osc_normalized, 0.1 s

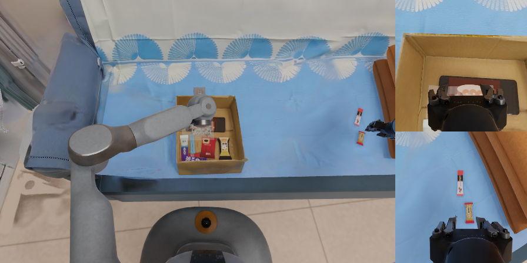R 522 -668 115, 32 -16 -93, -46 -89 0, 43. L 626 26 28, 34 4 -94, 5 -100 -2, 71. Camera 147 7 966, 41 2 -91, 1 -100 -2

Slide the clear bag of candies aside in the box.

[0.000, 0.000, 0.000, 0.000, 0.000, 0.000, 0.15, -0.023, -0.002, 0.000, 0.000, 0.000, 0.000, -0.42]
